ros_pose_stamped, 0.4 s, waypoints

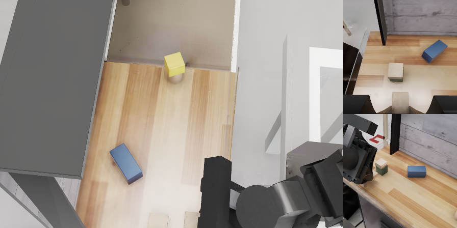R 282 81 42, 77 1 -64, 1 -100 0, 24. Camera 318 249 831, 4 -40 -92, -99 -11 0
pose: {position: {x: 0.2819, y: 0.0808, z: 0.0417}, orientation: {x: -0.905, y: -0.003, z: -0.426, w: 0.002}}
gripper: {position: 0.0244}

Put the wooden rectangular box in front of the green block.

pose: {position: {x: 0.2854, y: 0.0824, z: 0.0238}, orientation: {x: -0.907, y: -0.004, z: -0.421, w: 0.000}}
gripper: {position: 0.0136}
